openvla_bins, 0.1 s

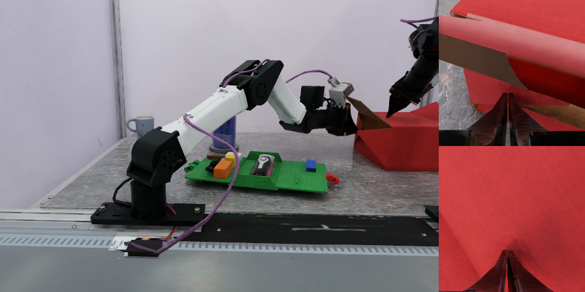R 496 -96 952, 0 55 83, 63 65 -43, 0. L 428 -54 1042, 93 -6 36, 36 25 -90, 0. Camera 300, 0 -96 -26

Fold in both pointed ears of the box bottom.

128 128 129 128 128 128 0 128 128 128 128 128 128 0
